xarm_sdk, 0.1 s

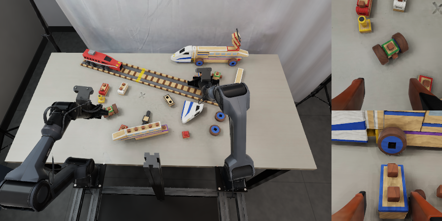R 529 -204 31, 86 6 -50, 7 -100 0, 51. L 231 277 166, 51 -5 -86, -10 -99 0, 50. Camera -192 -49 903, 50 3 -86, 3 -100 -2
right.set_servo_cartesian([529.5, -204.2, 30.7, -180.0, -60.1, 4.2])
right.set_gripper_position(435)
left.set_servo_cartesian([230.6, 276.9, 166.0, -179.8, -30.6, -6.1])
left.set_gripper_position(430)

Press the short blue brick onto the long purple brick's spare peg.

right.set_servo_cartesian([528.9, -207.9, 28.0, -180.3, -59.2, 4.5])
right.set_gripper_position(437)
left.set_servo_cartesian([230.8, 276.8, 166.0, -179.8, -30.6, -6.1])
left.set_gripper_position(443)
